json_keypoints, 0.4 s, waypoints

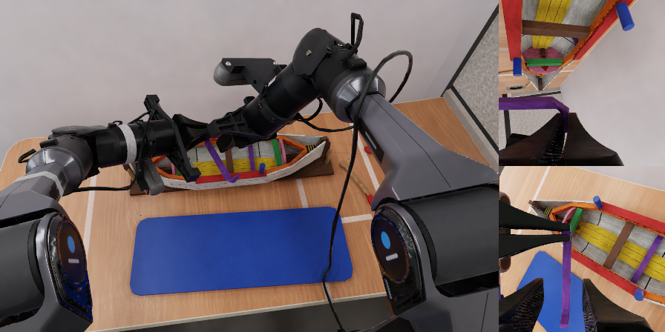R 329 -10 190, 16 54 -83, 44 -79 -43, 34. L 371 35 171, 43 -78 -46, 90 39 19, 4. Camera -31 6 646, 56 -7 -83, -12 -99 0
{"right": {"points": [309.2, -74.8, 289.1, 317.1, 11.1, 201.5, 340.6, -31.2, 178.5]}, "left": {"points": [319.1, 127.9, 226.0, 381.7, 39.2, 173.5, 360.4, 29.9, 169.1]}}

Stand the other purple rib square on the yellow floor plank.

{"right": {"points": [309.1, -74.5, 289.7, 316.7, 11.8, 202.3, 340.7, -31.5, 178.8]}, "left": {"points": [323.5, 127.1, 232.2, 384.9, 35.5, 183.8, 366.9, 27.5, 180.2]}}
